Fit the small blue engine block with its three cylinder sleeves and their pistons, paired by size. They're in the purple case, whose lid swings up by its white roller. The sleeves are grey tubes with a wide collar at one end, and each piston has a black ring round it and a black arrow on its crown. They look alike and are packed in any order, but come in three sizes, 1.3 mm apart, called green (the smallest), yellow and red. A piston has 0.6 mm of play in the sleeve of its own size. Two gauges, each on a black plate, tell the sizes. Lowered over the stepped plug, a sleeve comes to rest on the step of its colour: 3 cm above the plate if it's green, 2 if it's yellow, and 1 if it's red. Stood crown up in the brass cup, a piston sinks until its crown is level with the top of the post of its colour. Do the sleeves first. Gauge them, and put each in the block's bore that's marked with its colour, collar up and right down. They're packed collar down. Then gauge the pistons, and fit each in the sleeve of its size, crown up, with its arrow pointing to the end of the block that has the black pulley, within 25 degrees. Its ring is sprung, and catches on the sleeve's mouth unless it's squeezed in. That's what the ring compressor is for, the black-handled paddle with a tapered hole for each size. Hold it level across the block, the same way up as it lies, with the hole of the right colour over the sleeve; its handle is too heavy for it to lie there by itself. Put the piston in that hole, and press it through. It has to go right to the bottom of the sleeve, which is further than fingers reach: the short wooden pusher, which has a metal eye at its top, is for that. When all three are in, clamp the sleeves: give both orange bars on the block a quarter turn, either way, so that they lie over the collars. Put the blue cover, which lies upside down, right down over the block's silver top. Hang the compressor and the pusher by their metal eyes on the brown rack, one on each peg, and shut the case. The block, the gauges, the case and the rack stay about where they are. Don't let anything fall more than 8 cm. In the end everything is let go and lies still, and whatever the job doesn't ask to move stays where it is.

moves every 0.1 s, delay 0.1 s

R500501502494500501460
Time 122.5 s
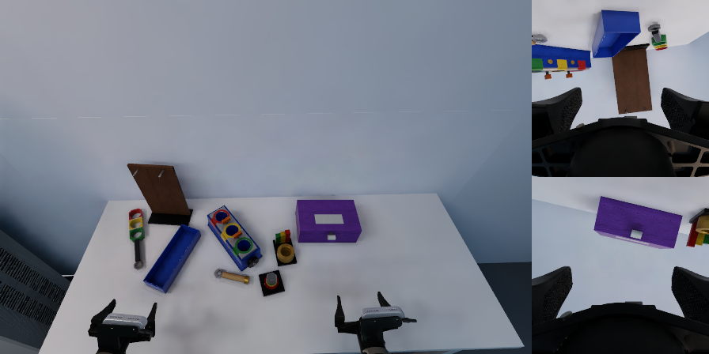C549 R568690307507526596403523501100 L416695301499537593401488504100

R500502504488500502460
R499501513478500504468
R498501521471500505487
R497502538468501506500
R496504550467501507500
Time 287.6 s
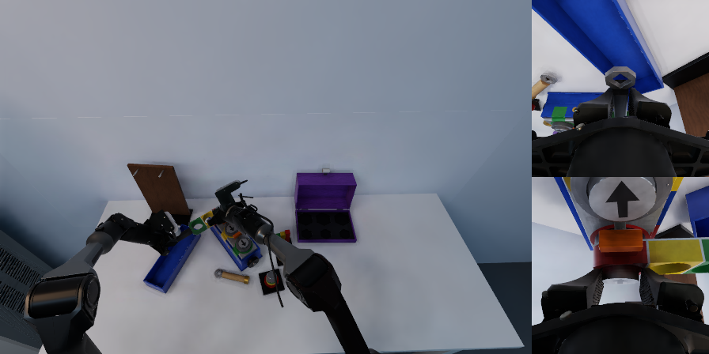C549 R462701389452562563420498440036 L425709354539587530438500579018

R502500499
hold
hold
hold
R501500499499501500514
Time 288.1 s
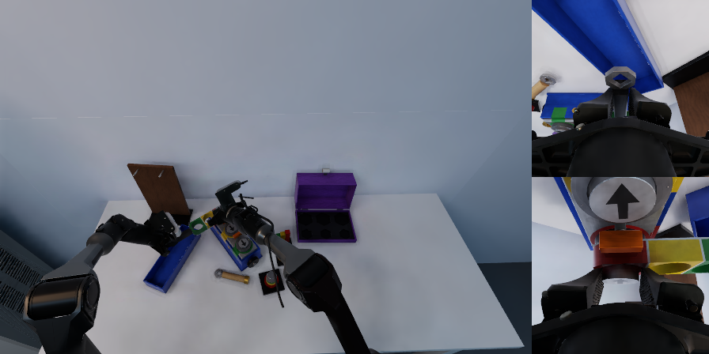C549 R462701389452561563420498440036 L425709354538587531438499579018

R501500499499501500509
R500500499499500500505
R500502499
R501504499
R500503500
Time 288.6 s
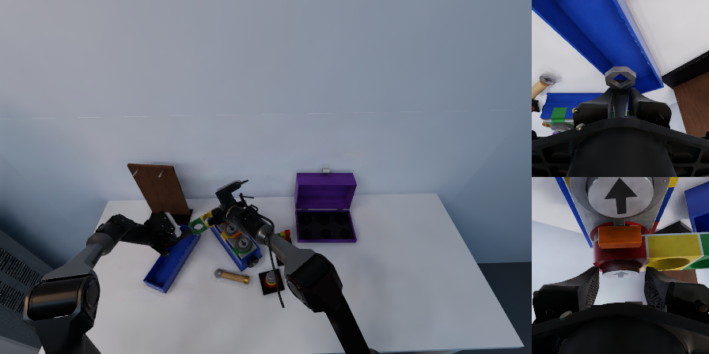C549 R462700389452561563419498441045 L425709354538587531438499579018

R500499501497499496500
R500495501494499493500
R500493501492498491500
R501494501491498490500
R502498500492498491500
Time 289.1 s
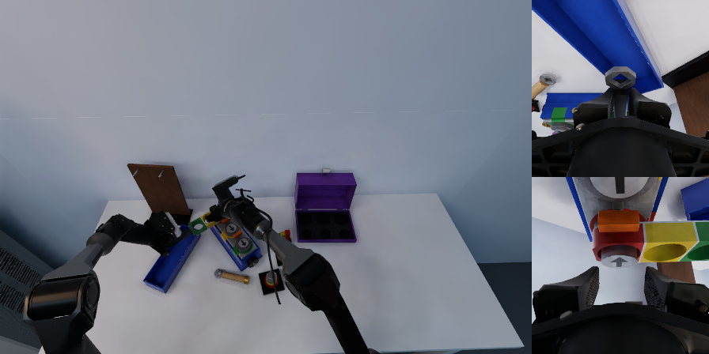C549 R461697389455567559420499440045 L425709354538587531438499579018

R503502500494499492500
R503505500496499495500
R503507501498499497500
R502507502
R501506503
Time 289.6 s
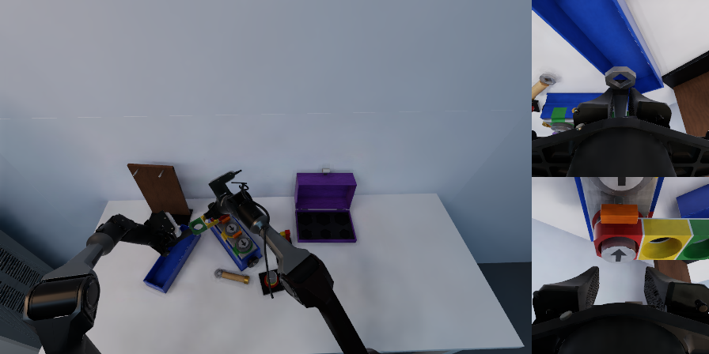C549 R461695389459574553422501438045 L425709354538587531438499579018

R501505503
R502504502
R502502501
hold
hold
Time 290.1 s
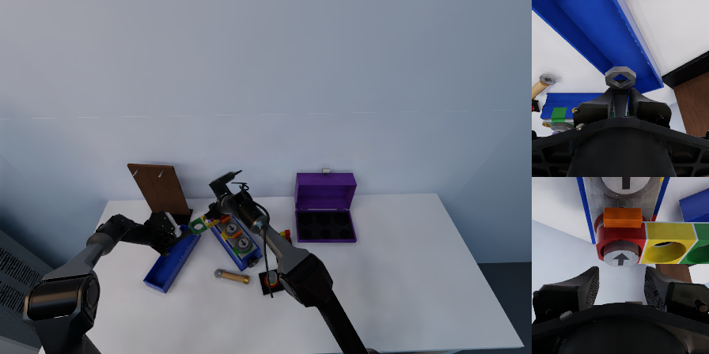C549 R461697389459574553422501438045 L425709354538587531438499579018

hold
hold
R499501500500500500460
R498502500501500500460
R498504500501500500471
R498507500501500500490
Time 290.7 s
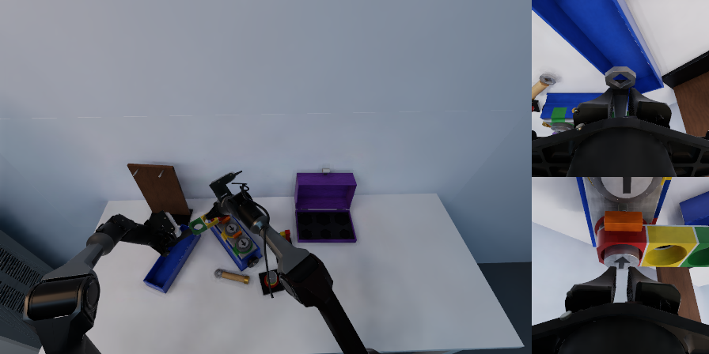C549 R462698389460575553422501438005 L425709354538587531438499579018

R499510498500500499500
R500513497499500499500
R502518494497500497500
R504525492495500496500
R506531489492500494500
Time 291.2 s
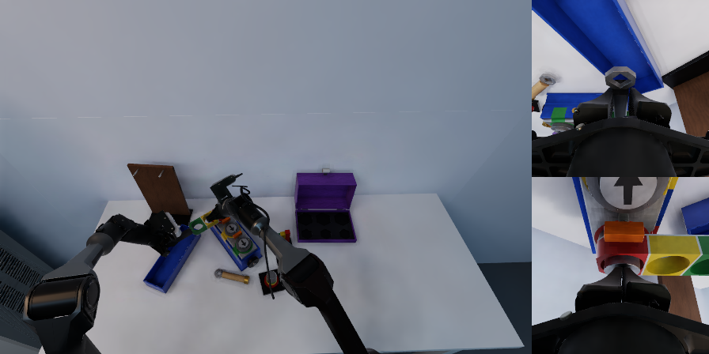C549 R462701389460575553421501438000 L425709354538587531438499579018

R507535487491500493500
R509541485490500492500
R511548482488500491500
R512551480487500490500
R513555479485500489500
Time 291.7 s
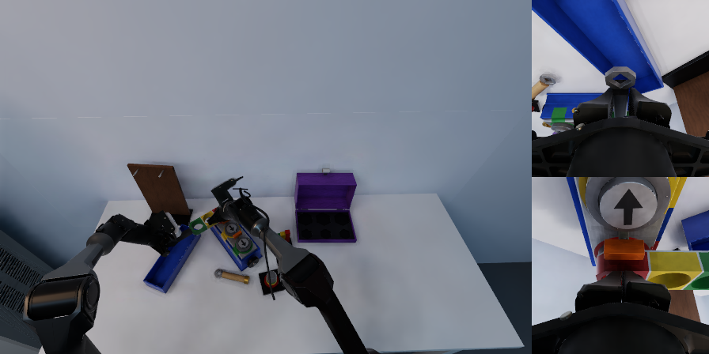C549 R462704388461576551421501438000 L425709354538587531438499579018

R515562477484500488500
R518569474482500486500
R516566476483500487500
R513561479485500488500
R509553485488500491500
R505544490491500493500
R503540493492500494500
R502536495494500495500
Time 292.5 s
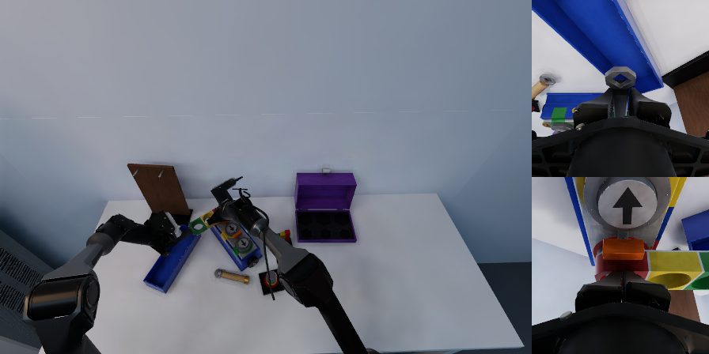C549 R462704389461576552422501438000 L425709354538587531438499579018

R503535494493500495500
R505536492493500494500
R506537491492500494500
R506536491492500494500
R506536491492500494500
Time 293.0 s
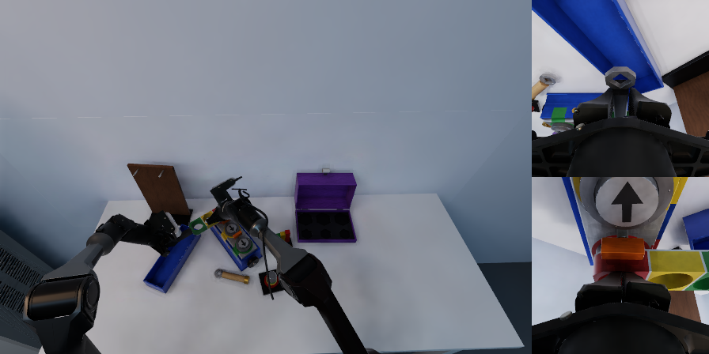C549 R461705389460576552422501438000 L425709354538587531438499579018

R506536491492500494500
R506536491492500494500
R506536491492500494500
R502520495496500497500
R499504500500500500500
R496487505504500503500
R492470509509500506500
R495469505505500504500
R499469500501500501500
R501476498
R502487497
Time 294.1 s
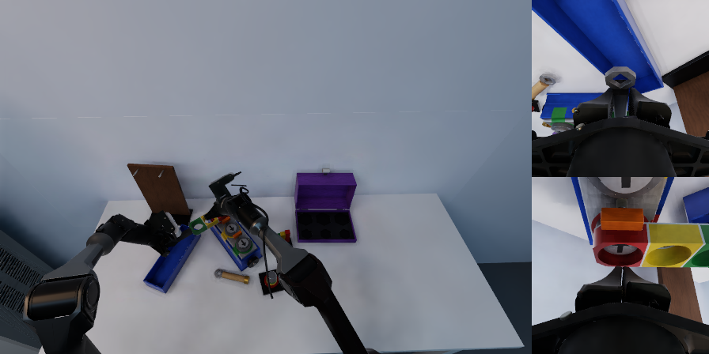C549 R460698390458572555422501438000 L425709354538587531438499579018

R501496498
R501498499
R500497500
R500497500
R500498500
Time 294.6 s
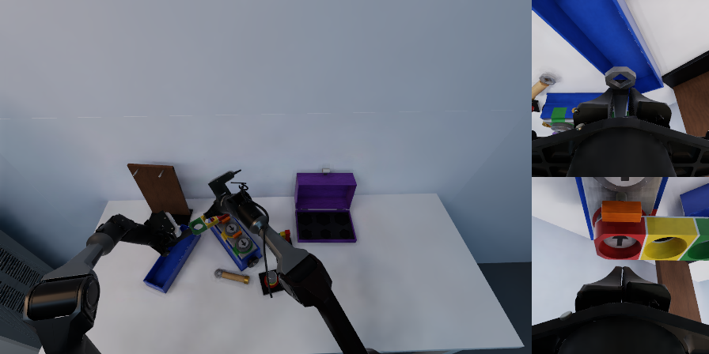C549 R460696390458573554422501438000 L425709354538587531438499579018

hold
hold
hold
R502493501500501500540
R503486502501501500540
R523480506500505500540 L500494500
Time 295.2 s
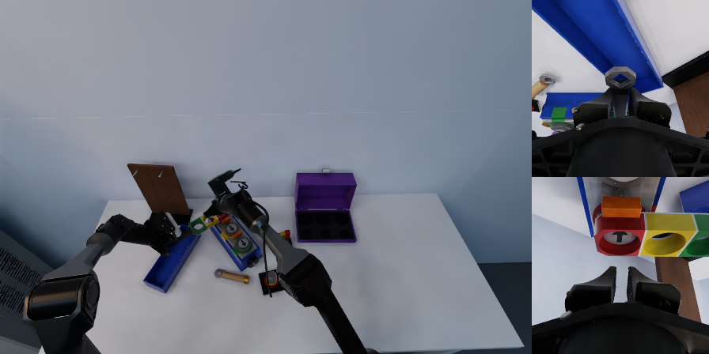C549 R460694390458573554422501438030 L425709354538587531438499578018

R543478509500508499524 L500488501
R565479513499512498510 L500483501
R576478515500514499500 L500479502
R579479516501515500500 L500474502
R579481516502515500500 L500470501
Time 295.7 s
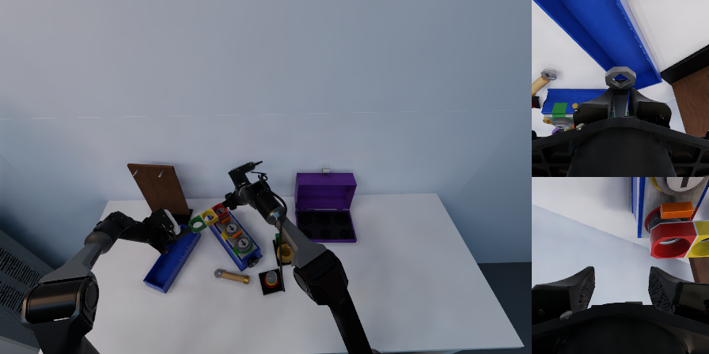C549 R481688394468576557414501449053 L425705354538587532438499578018

R578482515502515500500 L499458501504496499490
R578484515503515500500 L498448501508492497490
R579485515504515501500 L494435504510483491490
R579485515505516501500 L491427507511475486490
R579486515505516501500 L490429509509470480490
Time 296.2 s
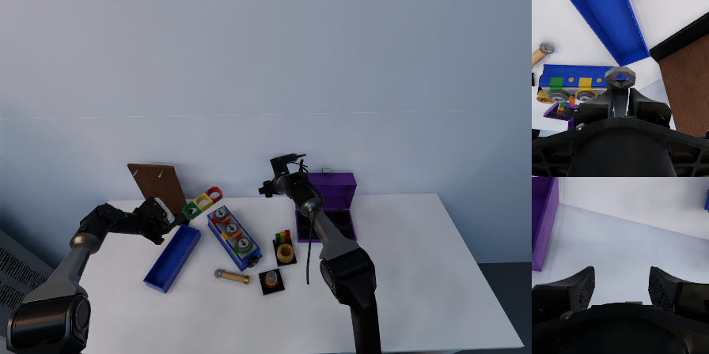C549 R515683401481575563405502470053 L424687355537583543429496570018

R578486515506516501500 L490435510506468477490
R578487516507516500500 L489445511503469474490
R579489517507516500500 L488451512502469473490
R571492518507514500500 L487458512500470472490
R562495520507512500500 L487461512499471471490
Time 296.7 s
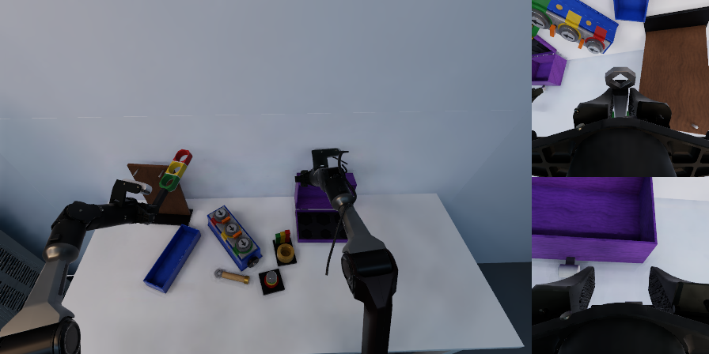C549 R549679408496572570400502493053 L421665358538569562408520534018

R540506526506508500500 L486465511498472470490
R522517530504504500500 L486468511497472470490
R508520527 L486472511497473470490
R502517522 L485475511496474469490
R500508513 L485478510495475469490
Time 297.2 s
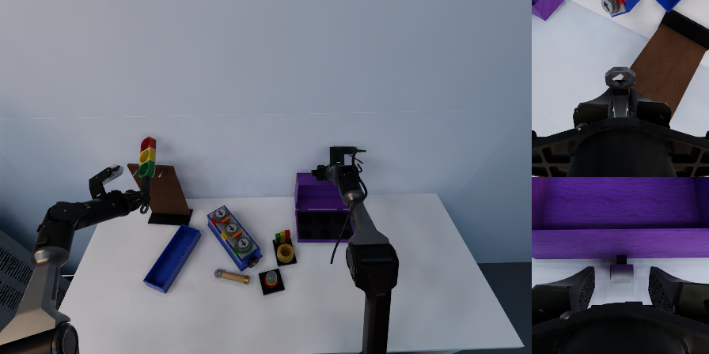C549 R563685419503569572400501503053 L417655362537558573422562491018

R500501507 L485481510495476469490
R500498503 L485484510494476469490
R500497503 L485487511494477469490
R500497503 L485491511493477469490
R500497503 L484495511492477469490
